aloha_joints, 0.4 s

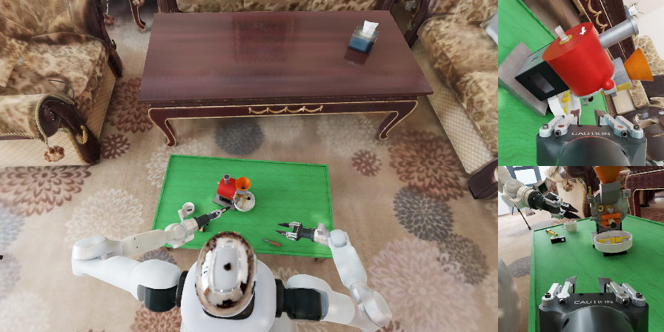R joints -63 38 7 80 37 12 -62, 369 -186 274, 23 91 -35, 94 -30 -15, 38. L joints 24 -24 57 -105 -117 -10 17, 433 85 327, 61 -73 -30, -15 -47 87, 25. Camera -85 -34 1651, 51 2 -86, 8 -100 2
[0.419, -0.424, 0.996, -1.830, -2.049, -0.180, 0.296, 0.25, -1.091, 0.664, 0.122, 1.397, 0.642, 0.210, -1.080, 0.38]

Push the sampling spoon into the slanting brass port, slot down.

[0.419, -0.424, 0.996, -1.830, -2.049, -0.180, 0.296, 0.25, -1.187, 0.556, 0.156, 1.459, 0.651, 0.169, -1.083, 0.39]
